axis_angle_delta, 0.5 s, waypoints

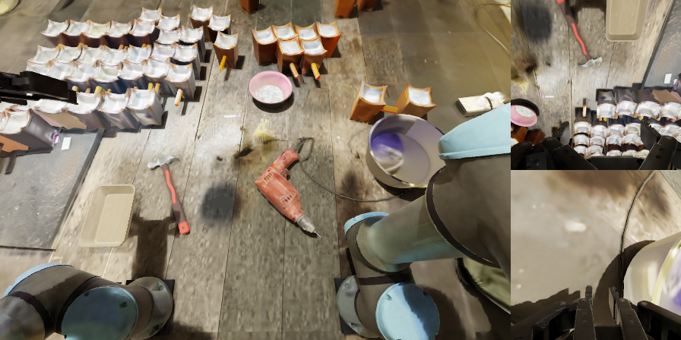R 267 -573 70, 38 17 -91, 83 38 42, 24. L 373 366 434, 50 -2 -87, -1 100 -2, 88. Camera 74 -7 759, 42 0 -91, -1 -100 0

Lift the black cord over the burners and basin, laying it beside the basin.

right position: -0.4 -0.2 3.3; rotation: -0.02 -1.00 -0.08 0.1; gripper: 2.4
